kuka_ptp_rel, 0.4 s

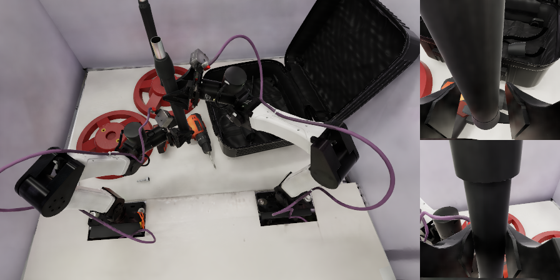R joints 41 81 59 35 -38 8, 257 64 361, 17 97 17, 98 -17 0, 36. L joints -37 78 19 58 23 1, 260 32 168, 50 -86 0, -86 -50 -1, 59. Camera -200 -33 870, 49 -2 -87, -7 -100 -2

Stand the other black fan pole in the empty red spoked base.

R: PTP_REL {A1 0.05, A2 -0.01, A3 0.12, A4 -0.39, A5 0.39, A6 0.13}
R: GRIP(0.0)
L: PTP_REL {A1 -0.10, A2 0.31, A3 0.16, A4 0.04, A5 -0.20, A6 -0.20}
L: GRIP(57.6)
